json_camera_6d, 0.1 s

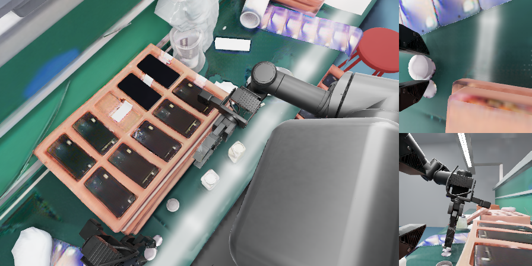R -8 87 669, -60 75 -28, 0 35 94, 75. L -162 369 731, 20 41 89, 51 -82 27, 41. Camera 844, 0 -35 -94
{"right": {"position": [-0.008, 0.087, 0.669], "rotation": [-0.798, -0.565, 0.210, -0.003, 0.352, 0.936], "gripper": 0.075}, "left": {"position": [-0.162, 0.369, 0.731], "rotation": [-0.837, -0.398, 0.374, 0.508, -0.819, 0.265], "gripper": 0.041}}

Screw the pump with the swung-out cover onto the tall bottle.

{"right": {"position": [-0.008, 0.087, 0.669], "rotation": [-0.797, -0.565, 0.211, -0.003, 0.354, 0.935], "gripper": 0.074}, "left": {"position": [-0.166, 0.357, 0.700], "rotation": [-0.816, -0.466, 0.343, 0.549, -0.810, 0.207], "gripper": 0.028}}
